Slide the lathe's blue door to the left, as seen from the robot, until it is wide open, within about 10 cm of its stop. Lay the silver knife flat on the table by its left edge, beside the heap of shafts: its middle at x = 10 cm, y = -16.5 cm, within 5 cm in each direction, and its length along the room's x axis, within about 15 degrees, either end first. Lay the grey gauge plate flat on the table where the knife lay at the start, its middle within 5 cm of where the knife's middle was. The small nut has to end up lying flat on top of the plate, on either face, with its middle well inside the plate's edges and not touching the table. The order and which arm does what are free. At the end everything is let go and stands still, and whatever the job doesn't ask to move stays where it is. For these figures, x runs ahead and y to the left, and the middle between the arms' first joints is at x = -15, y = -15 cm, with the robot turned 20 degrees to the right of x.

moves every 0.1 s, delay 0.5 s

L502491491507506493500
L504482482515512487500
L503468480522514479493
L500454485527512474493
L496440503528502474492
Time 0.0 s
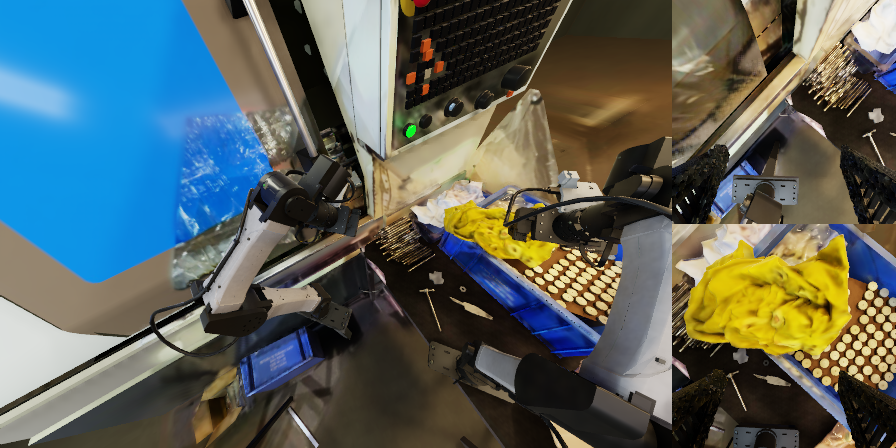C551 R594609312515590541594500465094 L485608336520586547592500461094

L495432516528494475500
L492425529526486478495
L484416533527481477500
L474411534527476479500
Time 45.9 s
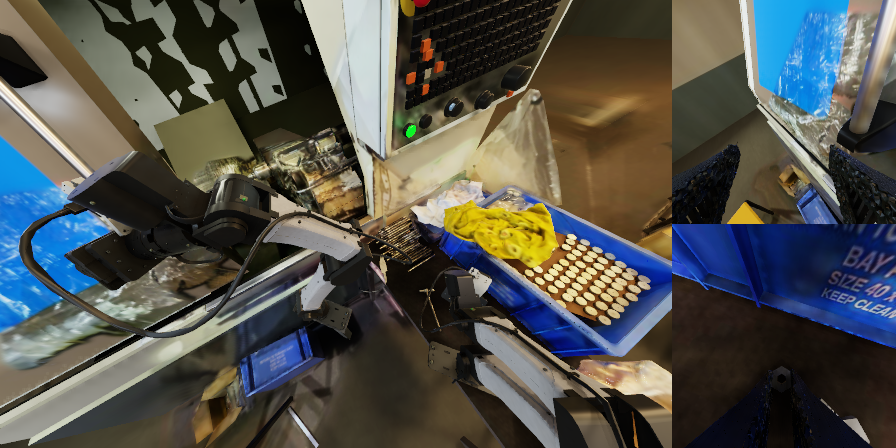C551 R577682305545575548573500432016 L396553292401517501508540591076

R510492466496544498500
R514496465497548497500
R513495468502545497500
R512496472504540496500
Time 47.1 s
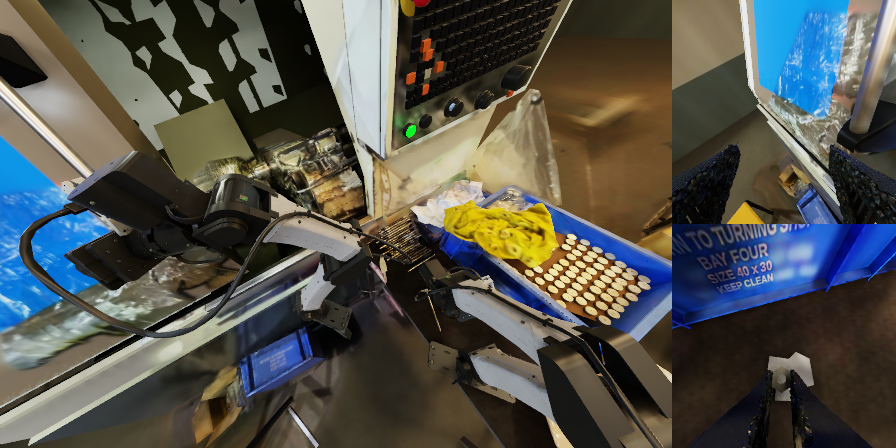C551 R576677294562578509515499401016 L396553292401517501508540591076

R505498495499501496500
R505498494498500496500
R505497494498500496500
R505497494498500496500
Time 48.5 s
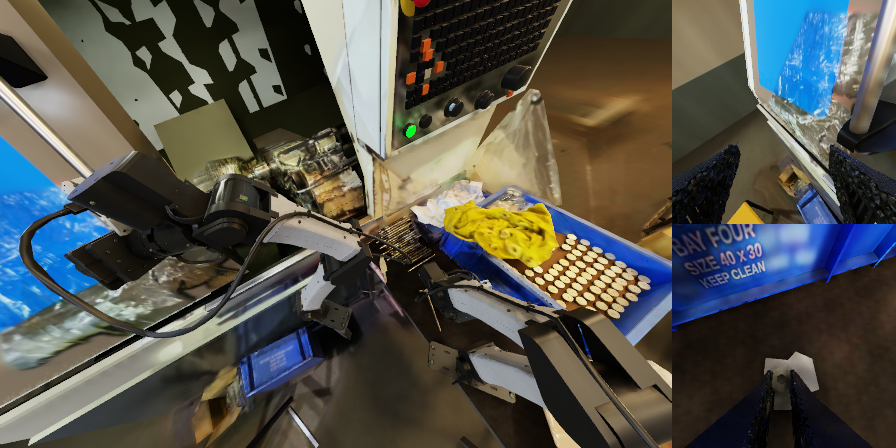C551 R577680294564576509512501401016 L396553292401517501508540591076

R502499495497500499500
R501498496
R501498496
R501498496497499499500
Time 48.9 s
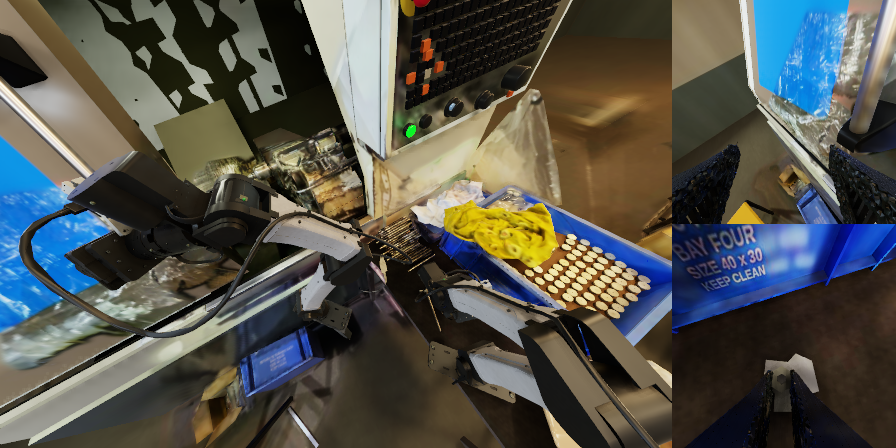C551 R577680294564576509512501401016 L396553292401517501508540591076

R501498496
R501498496
R501498496497499499500
R501498496497499499500
R501498497
R501499498
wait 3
R499501498
R497504497
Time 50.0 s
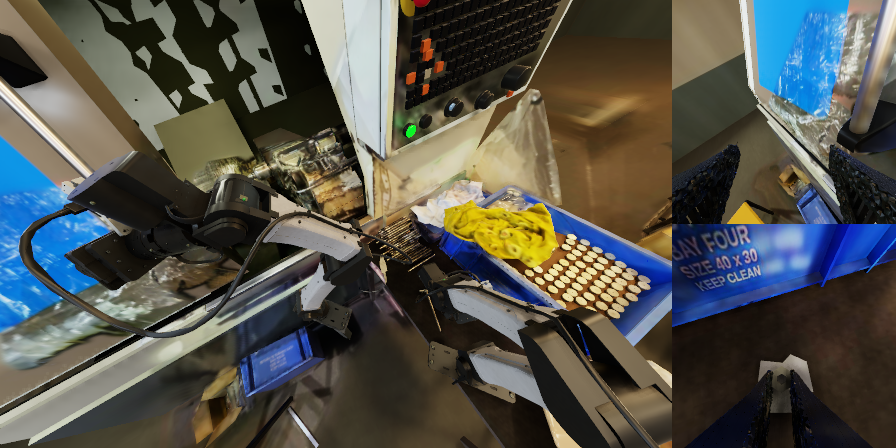C551 R577680293565576507513499401016 L396553292401517501508540591076

R497503497
R498503497
R500503497500502500514
R501503497500502500513
R501503497500502500509
R500502497
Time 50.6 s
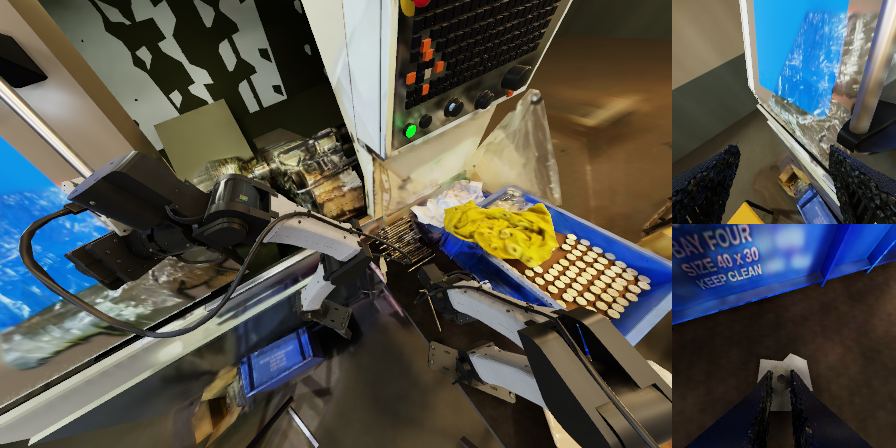C551 R577680293565576509515499401016 L396553292401517501508540591076

R500502497
R500502497
R501491498
R501480497
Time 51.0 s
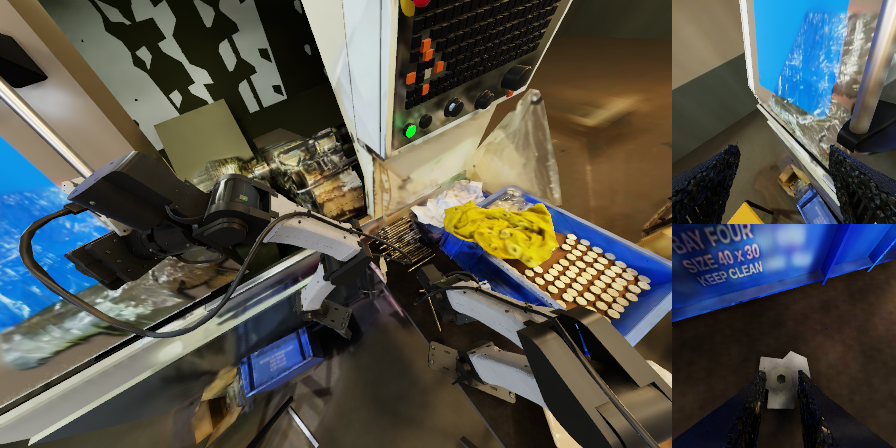C551 R576680293565576509514499401029 L396553292401517501508540591076

R500463499500501500505
R499449503502501501505
R500446502501501500513
R502450496498501500511
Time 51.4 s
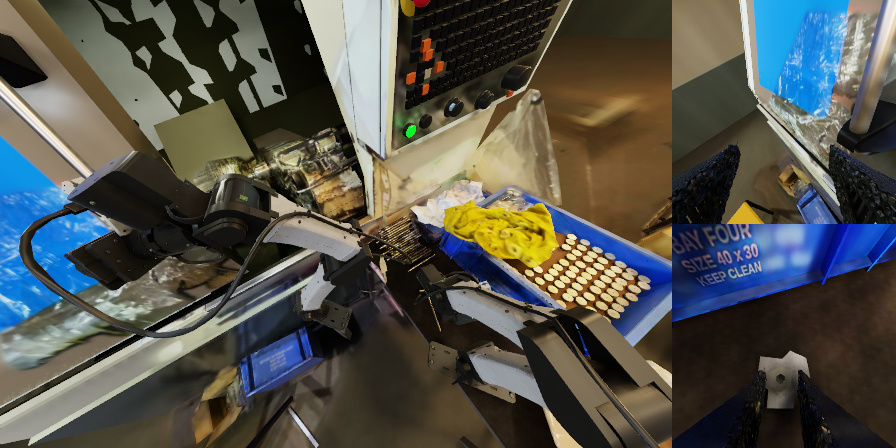C551 R577680292565575508514498401029 L396553292401517501508540591076

R503468492496501499506
R503482492496501499500
R502492494
R501495498
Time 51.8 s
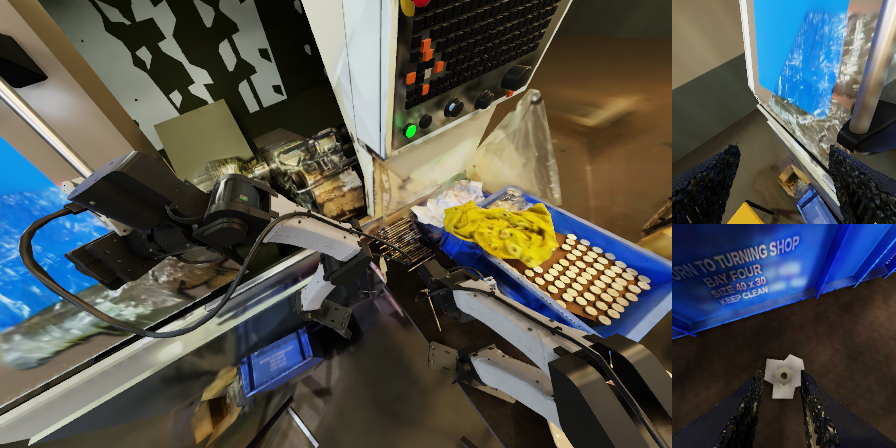C551 R576668294564576511514502401038 L396553292401517501508540591076

R500495501
R500495503
R499495503503501501500
R499495504503501501500
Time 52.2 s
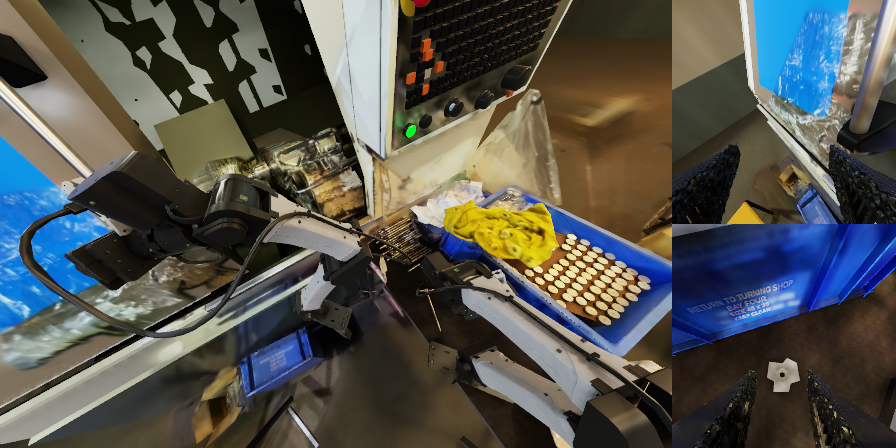C551 R576661292565575508514498401044 L396553292401517501508540591076

R499495504503501501500
R499495504503501501500
R499495504503501501500
R499496504503501501500
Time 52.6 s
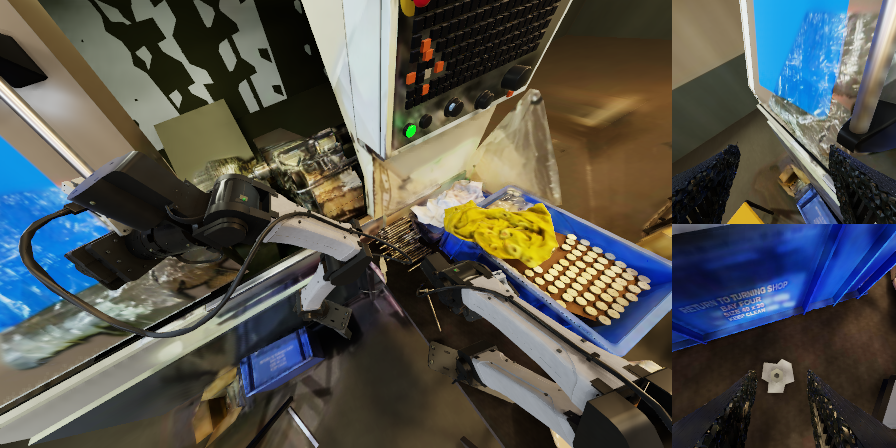C551 R577661291566575506514496401044 L396553292401517501508540591076

R499496504503501501500
R499496504503501501500
R499496504503501501500
R499496504503501501500
R499496504503501501500
R499496503502501501500
R500497502
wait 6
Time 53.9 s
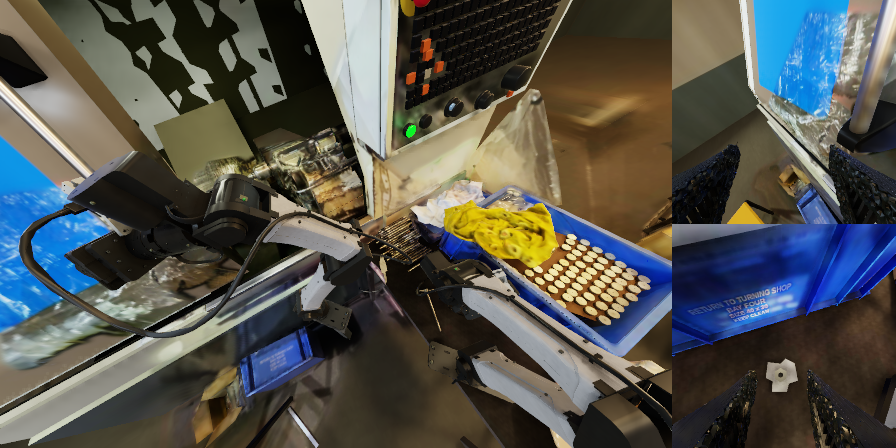C551 R576660292565575507514498401044 L396553292401517501508540591076

hold
hold
hold
hold
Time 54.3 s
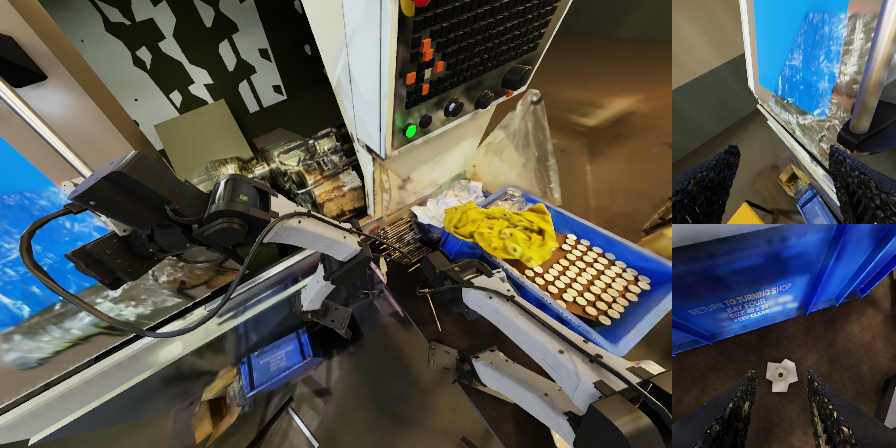C551 R576660292565575508514498401044 L396553292401517501508540591076

hold
hold
hold
hold
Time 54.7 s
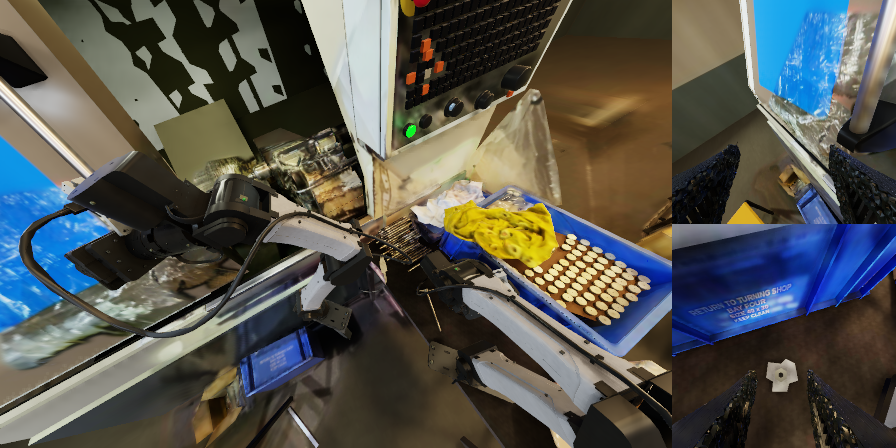C551 R576660292565575508514498401044 L396553292401517501508540591076

done
